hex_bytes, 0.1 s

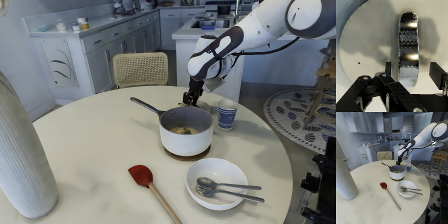R 96 498 931, -17 97 16, -66 1 -75, 55. Camera 537, -2 50 87, 100 4 0

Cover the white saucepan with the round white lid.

800800800800800800588
